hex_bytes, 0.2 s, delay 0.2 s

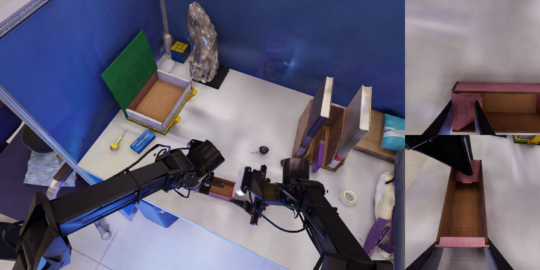R 94 726 242, -78 58 23, 28 0 96, 49. L -19 710 276, 11 94 33, 96 -1 -29, 26. Camera 747, 0 86 51, 100 0 0

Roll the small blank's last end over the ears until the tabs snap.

8017FC8038008008008C68048017FB800800800B32
